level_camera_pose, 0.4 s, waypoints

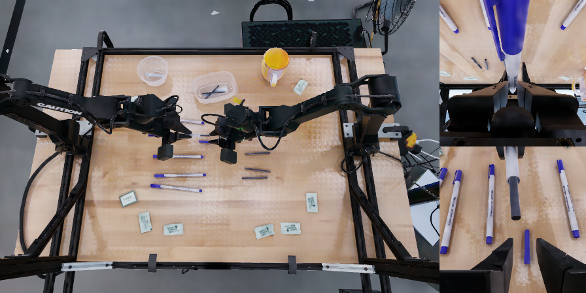R -29 906 323, -76 64 5, 8 1 100, 19. L -102 858 316, 76 65 -1, 1 0 100, 8. Camera 972, -1 95 31, 100 1 0
R493727331424564505508501600019 L475714329576565499501500600008

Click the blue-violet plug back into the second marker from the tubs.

R493736332424564508511501599020 L475714329576565499501500600000
